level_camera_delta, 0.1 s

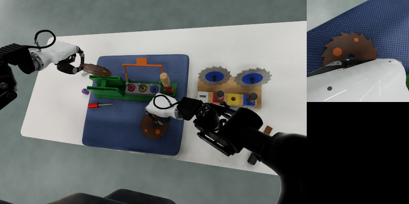R -141 674 108, -51 76 -41, -72 -11 68, 0, tips -36 136 215, -32 151 203, -40 120 159, -60 125 150, -80 130 142. L -362 520 283, 34 94 -8, 17 2 99, 3, tips 36 135 218, 33 155 206, 41 123 159, 61 128 151, 82 135 145. Camera 745, -20 95 25, 98 20 0

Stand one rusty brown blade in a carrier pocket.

Rt500500500i500501500 L499504499500500500497t500500500i500500500
